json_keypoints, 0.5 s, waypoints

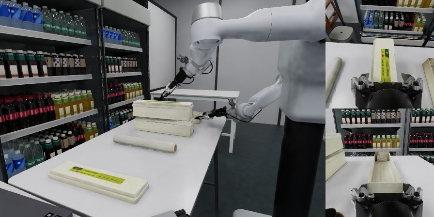R 474 -323 34, 96 -4 -26, -4 -100 0, 85. L 615 -76 189, 66 -2 -75, 1 -100 4, 86. Camera 250 886 353, 35 -91 -21, -93 -36 -1
{"right": {"points": [358.2, -317.6, 65.4, 476.1, -270.0, 33.6, 471.6, -375.0, 33.7]}, "left": {"points": [535.9, -73.2, 279.1, 615.7, -128.8, 191.0, 614.7, -22.7, 187.1]}}

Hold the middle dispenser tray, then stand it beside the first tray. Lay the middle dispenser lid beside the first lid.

{"right": {"points": [348.3, -315.4, 65.3, 466.7, -267.9, 34.2, 461.3, -374.4, 33.9]}, "left": {"points": [537.6, -72.7, 280.9, 617.7, -128.1, 192.9, 616.6, -21.5, 189.4]}}
